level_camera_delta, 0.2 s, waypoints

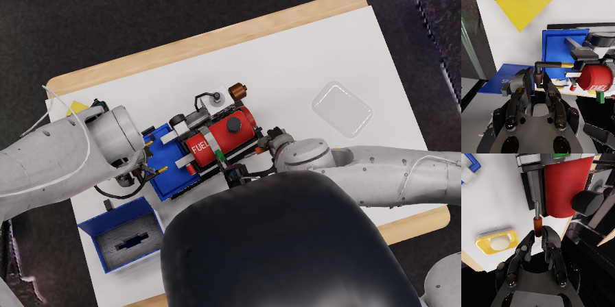R 83 1120 242, -20 90 38, -37 -43 82, 14. L -190 1113 195, 0 100 0, 86 0 51, 17. Camera 1270, 0 98 20, 100 0 0

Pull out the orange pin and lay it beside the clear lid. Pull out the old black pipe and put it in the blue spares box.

R530494516481548503486 L500500500500499500483
